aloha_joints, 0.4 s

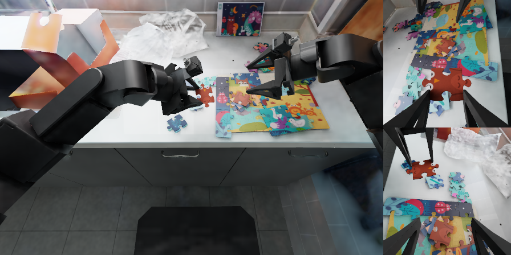R joints -33 36 24 -94 -50 61 49, 543 -131 113, 25 78 -57, 96 -11 26, 68. L joints 35 -31 -46 106 41 -31 -49, 509 10 88, 30 -75 -59, -95 -18 -25, 42. Torso joints 80. Base. Camera 219 25 430, 50 0 -87, -1 -100 0
[0.616, -0.536, -0.805, 1.855, 0.711, -0.548, -0.861, 0.42, -0.576, 0.634, 0.423, -1.633, -0.866, 1.072, 0.860, 0.68, 0.080, 0.000, 0.000, 0.000]

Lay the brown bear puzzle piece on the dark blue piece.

[0.505, -0.587, -0.755, 1.937, 0.739, -0.424, -0.899, 0.37, -0.599, 0.636, 0.411, -1.509, -0.913, 1.023, 0.860, 0.74, 0.080, 0.000, 0.000, 0.000]
